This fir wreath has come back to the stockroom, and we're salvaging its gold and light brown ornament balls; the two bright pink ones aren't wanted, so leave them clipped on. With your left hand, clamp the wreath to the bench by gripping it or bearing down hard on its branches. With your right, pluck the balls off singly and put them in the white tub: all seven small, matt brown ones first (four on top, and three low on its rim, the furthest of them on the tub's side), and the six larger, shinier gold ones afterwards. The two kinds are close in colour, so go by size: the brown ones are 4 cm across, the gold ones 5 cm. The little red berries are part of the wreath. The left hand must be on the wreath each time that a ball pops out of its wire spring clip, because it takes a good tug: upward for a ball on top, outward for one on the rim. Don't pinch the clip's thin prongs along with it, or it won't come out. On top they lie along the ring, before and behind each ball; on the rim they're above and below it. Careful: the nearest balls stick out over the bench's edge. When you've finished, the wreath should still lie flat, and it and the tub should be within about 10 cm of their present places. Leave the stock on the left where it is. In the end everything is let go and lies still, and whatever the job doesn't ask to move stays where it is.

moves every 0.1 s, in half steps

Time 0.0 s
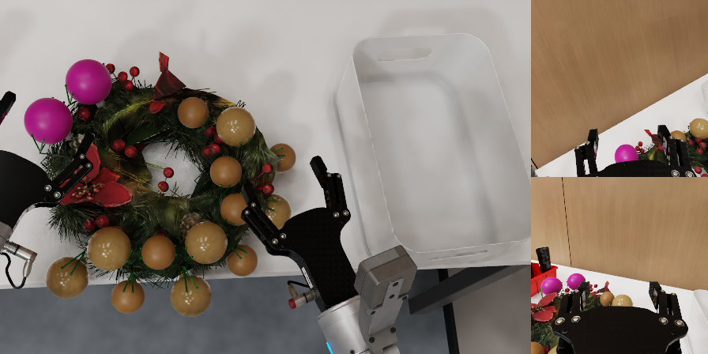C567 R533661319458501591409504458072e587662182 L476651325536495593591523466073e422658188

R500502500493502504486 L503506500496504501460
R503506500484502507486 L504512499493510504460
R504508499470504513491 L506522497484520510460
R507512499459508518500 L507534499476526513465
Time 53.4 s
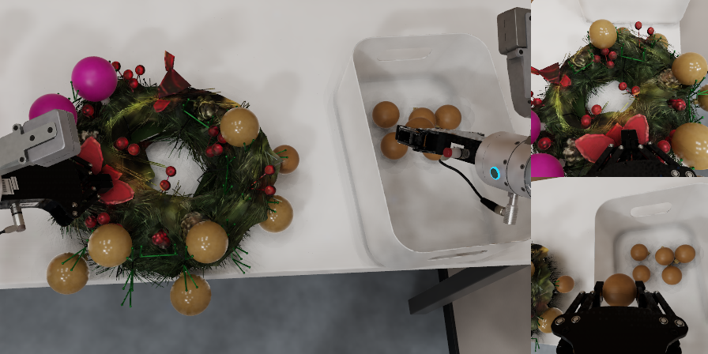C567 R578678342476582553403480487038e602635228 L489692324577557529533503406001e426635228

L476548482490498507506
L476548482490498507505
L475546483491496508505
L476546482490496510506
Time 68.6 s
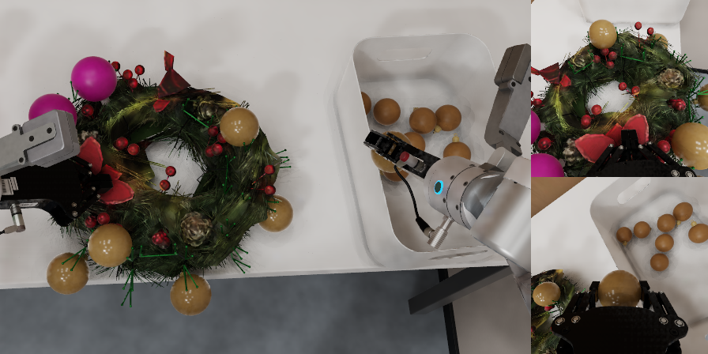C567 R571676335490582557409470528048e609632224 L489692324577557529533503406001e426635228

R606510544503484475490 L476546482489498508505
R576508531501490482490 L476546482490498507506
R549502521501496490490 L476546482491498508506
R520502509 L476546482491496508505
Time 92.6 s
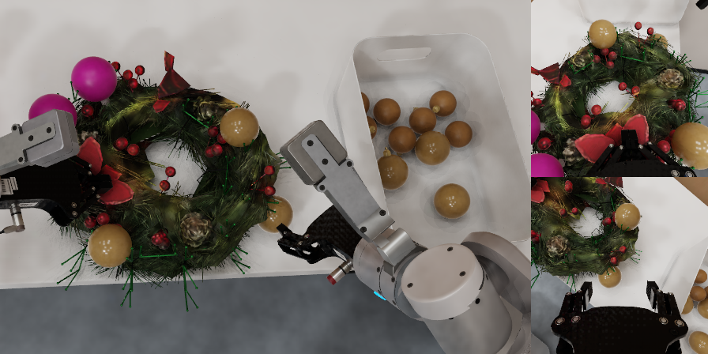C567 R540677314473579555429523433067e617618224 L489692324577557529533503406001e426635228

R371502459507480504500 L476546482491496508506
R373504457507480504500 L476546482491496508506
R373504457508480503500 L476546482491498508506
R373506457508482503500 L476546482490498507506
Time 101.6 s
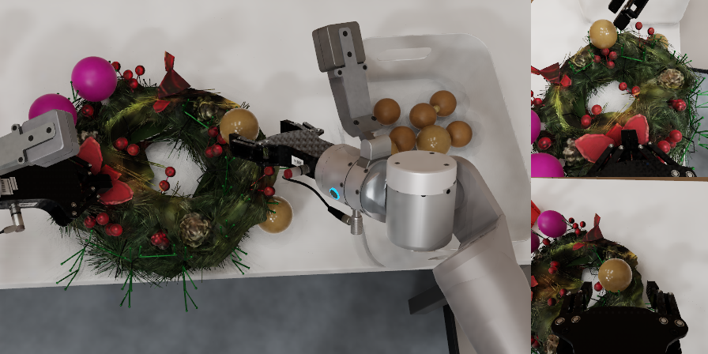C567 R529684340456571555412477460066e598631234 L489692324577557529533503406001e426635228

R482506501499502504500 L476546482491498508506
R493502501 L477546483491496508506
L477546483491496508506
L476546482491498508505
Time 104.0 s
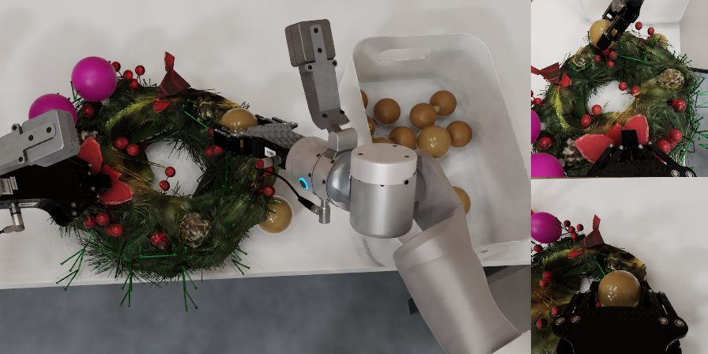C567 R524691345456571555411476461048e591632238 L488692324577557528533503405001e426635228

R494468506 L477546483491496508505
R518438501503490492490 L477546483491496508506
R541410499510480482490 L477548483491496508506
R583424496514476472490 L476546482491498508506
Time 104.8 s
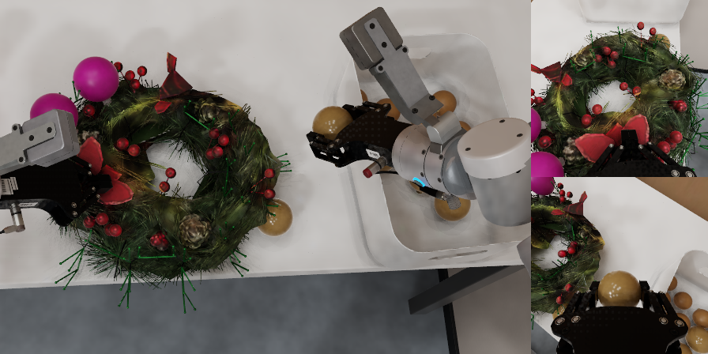C567 R553676340466579551427512433048e609615234 L489692324577557529533503406000e426635228

R630502483513472465490 L476546482491498508506
R623502482511474466490 L476546482490498507506
R619502483511476466490 L476546482490498507506
R583500487507482476490e524488473 L477546483491498508506
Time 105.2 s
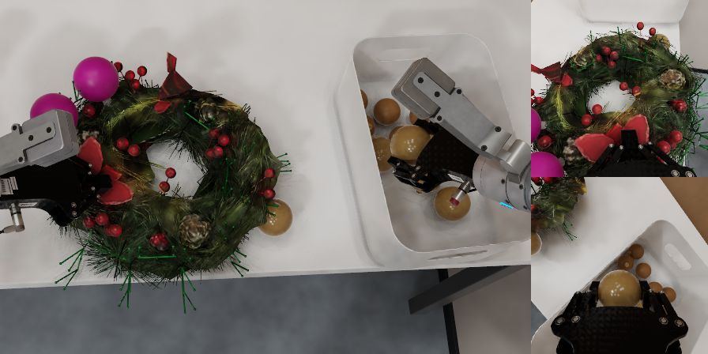C567 R576677337475582552447533422048e618608227 L489692324577557528533503406001e426635228

R557500492504490484490e516498482 L477546483491496508506
R524498499503496494490 L476546482491496508506
R511500500 L476546482491498508506
L476546482491498508506
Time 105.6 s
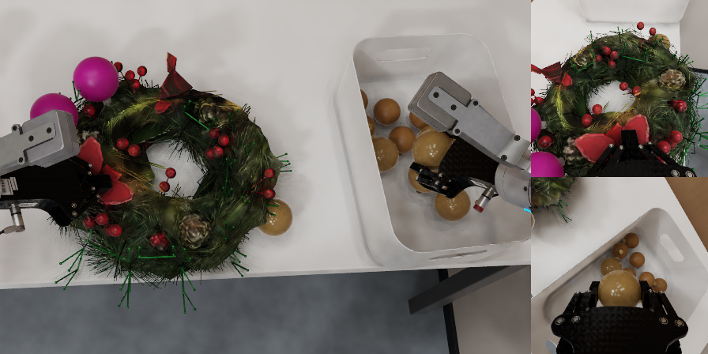C567 R581677336477582552451536421048e619608225 L489692324577557529533503406001e426635228

L477546483491498508506
L477546483491496508506
L476546482491496508506
L476546482491498508506
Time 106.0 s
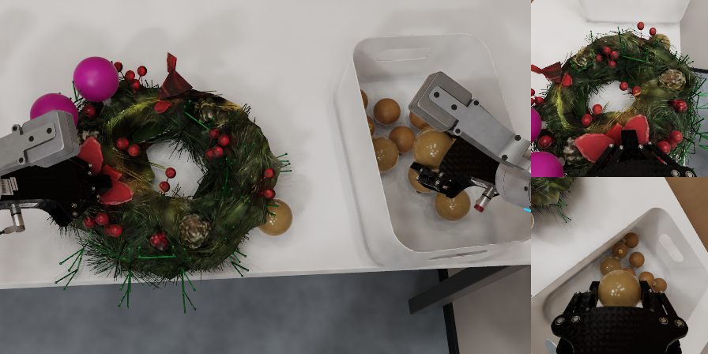C567 R581677336477582552451536421048e619608225 L489692324577557529533503406001e426635228

L476546482490498507506
L477546483490498507506
L477546483490496510506
L476546482491496508506
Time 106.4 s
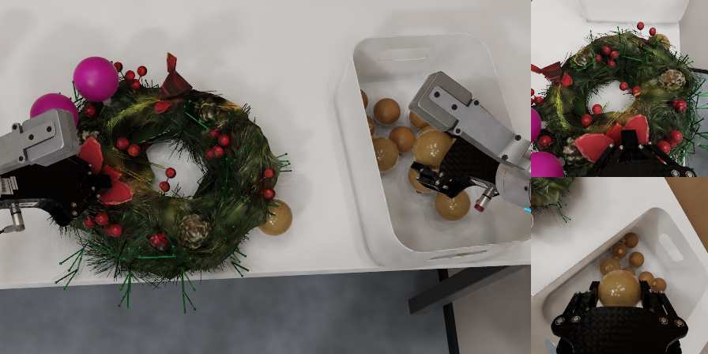C567 R581677336477582552451536421048e619608225 L489692324577557528533503406001e427635228

L476546482491498508506
L476546482491498508506
L477546483491498508506
L477546483491496508506
R500524500 L476546482491496508506
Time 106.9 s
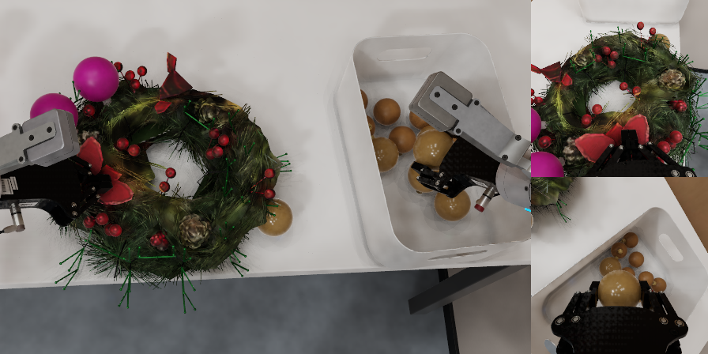C567 R582678336477582553451537421048e619609226 L489692324577557529533503406001e426635228

R500546500 L476546482491498508506
R496586496 L476546482491498508506
R494610497 L477546483490498507506
R496614493 L477546483490498507506
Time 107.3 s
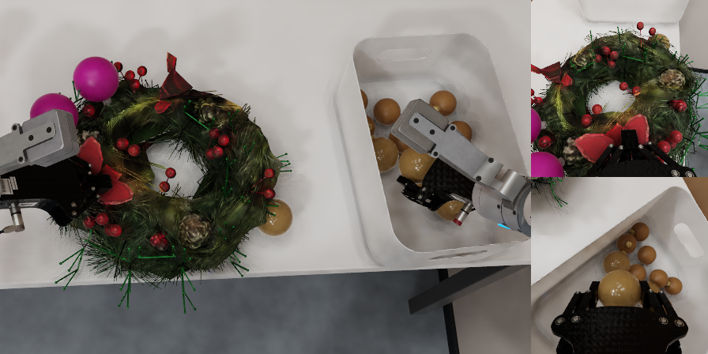C567 R582691337477581554451538422048e617613227 L489692324577557528533503405001e427635228

R496600493 L477546483491496508506
R496568496 L476546482491496508506
R496544496 L476546482491496508506
R496520499500498500514 L476546482491498508506
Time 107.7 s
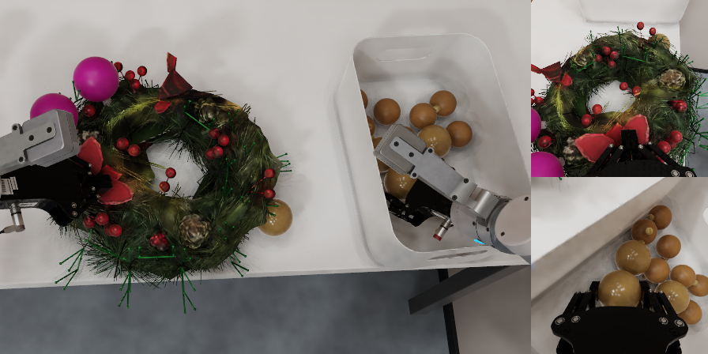C567 R582705337477582553451537421048e613619229 L489692324577557529533503406001e426635228

R496508499500498500513 L476546482491498508506
R496502499500500500510 L477546483491496508506
R496502499 L477546483491496508505
R496502499 L476546482491498508506
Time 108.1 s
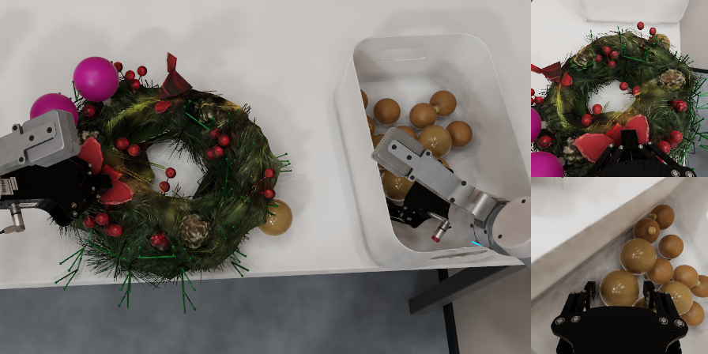C567 R582706336477582553451537421059e612619229 L489692324577557529533503406001e426635228

L476546482491498508506
L477546483491498508506
R499478499497500503500 L477546483491498508506
R499458499497500506500 L476546482491496508506
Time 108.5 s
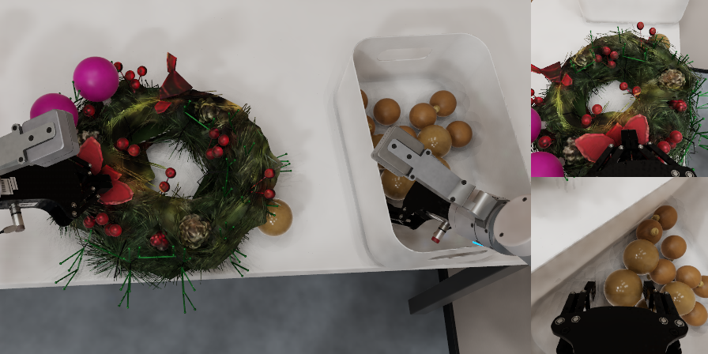C567 R581706335476582551451535420059e613619229 L489692324577557529533503406001e426635228

R501412504500502508500 L476546482491496508505
R501384504497504511500 L476546482490498507506
R499366507499504513500 L476546482490498507506
R494364506500502514500e523470483 L477546483491496508506
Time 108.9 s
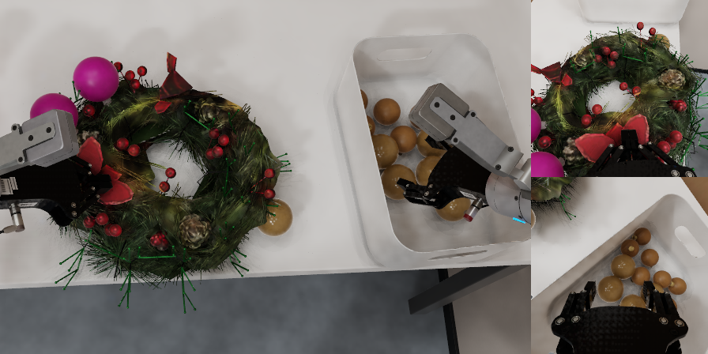C567 R580683335470582549447528420059e618612226 L489692324577557529533503406001e426635228

R458412486500502514509e517490480 L477546483491496508505
R422458467499504513509 L476546482491498508505
R400524450494500511506 L476546482491498508506
R404556452496500513500 L477546483491498508506
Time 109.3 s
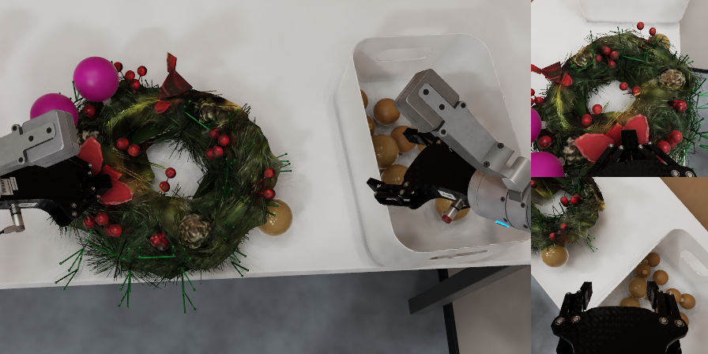C567 R566677330464579549442522422067e620612223 L489692324577557529533503406001e426635228

R407578449494502514500 L477546483491498508505
R404578449494502514500 L477546483491496508505
R411572453494500511500 L476546482491496508506
R417566456494500511500 L476546482491498508506
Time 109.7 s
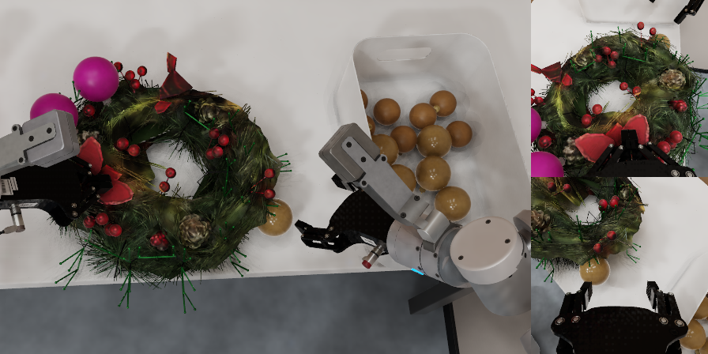C567 R550691321458578547439515422067e617620222 L489692324577557529533503406001e426635228

R439546470497500508500e482540496 L476546482490498507506
R460530477e487530496 L477546483490498507506
R483514491 L477546483491496508506
R493504496 L477546483491496508506
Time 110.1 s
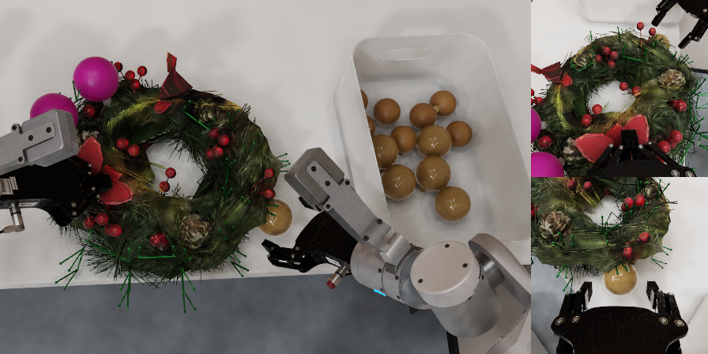C567 R541697317455576546439511422067e615626222 L489692324577557528533503406001e427635228

L476546482491496508506
L476546482491498508506
L476546482491498508506
L477546483491498508506
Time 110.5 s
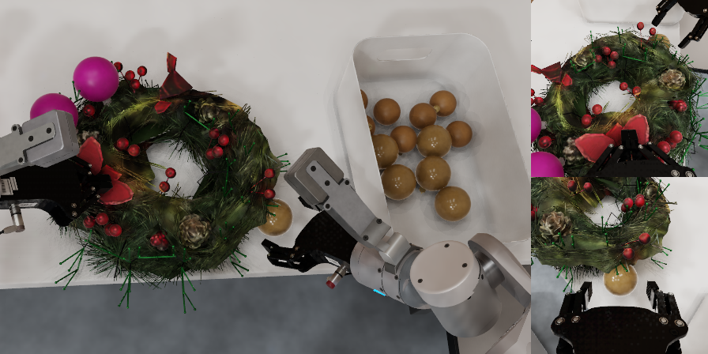C567 R541697317455576546439512422067e615626222 L489692324577557529533503406001e426635228

L477546483491496508505
L476546482491496508505
R494514508499502501500 L476546482491498508506
R489526517 L476546482490498507506
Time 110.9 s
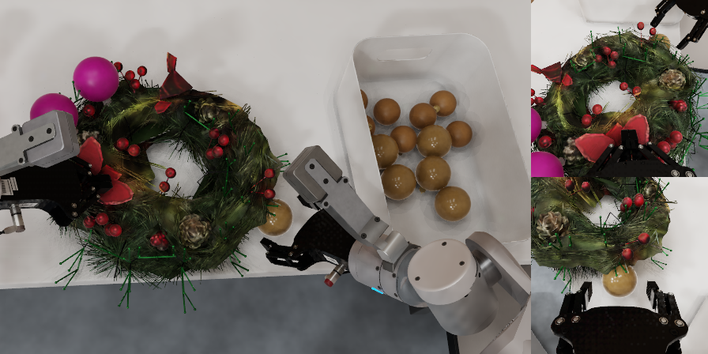C567 R540699318455576547438511422067e614626223 L489692324577557529533503406001e426635228

R484532518 L477546483489498508506
R483530517 L477546483490496510506
R487522513 L476546482491496508506
R491512508 L476546482491498508506
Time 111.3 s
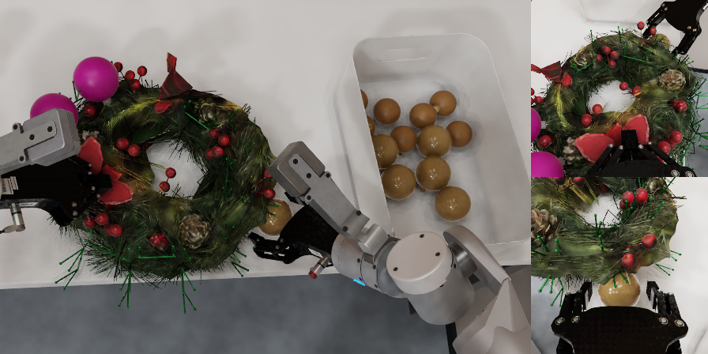C567 R538704321455577546438511422067e610629225 L489692324577557529533503406001e426635228

R496506504500500500460 L476546482491498508506
R496502501500500500460 L476546482491498508505
R499500501500500500460 L477546483491498508505
R499500501500500500460 L477546483491498508506
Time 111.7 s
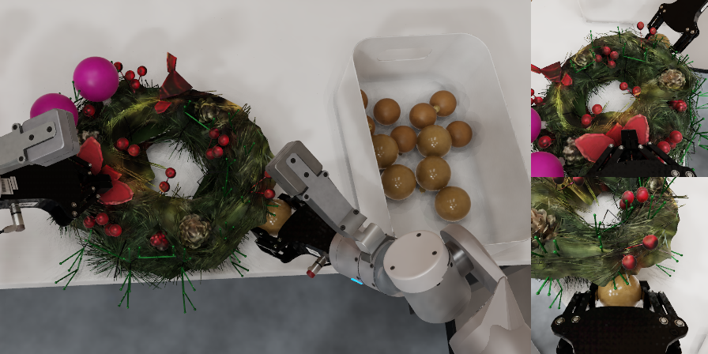C567 R537704321455577546438511422048e609629226 L489692324577557528533503406001e427635228

R499500501500500500460 L476546482491496508506
R499500501500500500460 L476546482491496508506
R516498499 L476546482491498508506
R533494493 L476546482491498508505
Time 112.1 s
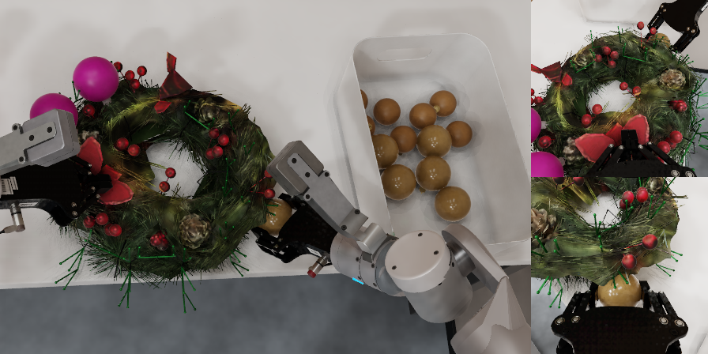C567 R538704321455576546438510422048e610628225 L489692324577557529533503406001e426635228

R562466489493504496490 L477546483491498508505
R582440489486508491490 L477546483491498508506
R576402503484510490490 L477546483491498508506
R566384510483510489490 L477546483491496508506
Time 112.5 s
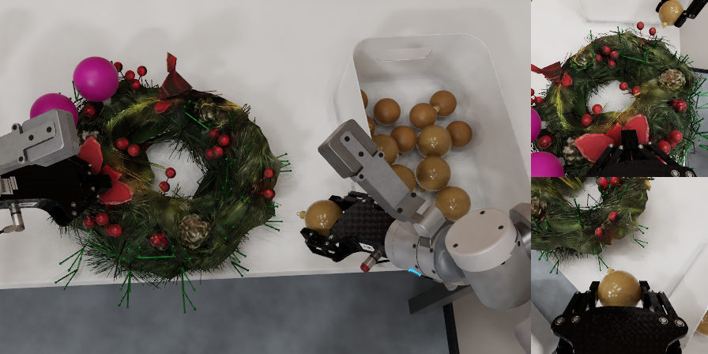C567 R553692318463584538434505425048e616620224 L489692324577557528533503406001e426635228

R573384517483510489490 L476546482491496508506
R588396523483510489490 L476546482491498508506
R605440529483512489490 L476546482491498508505
R612474533484512487490 L477546483491498508505
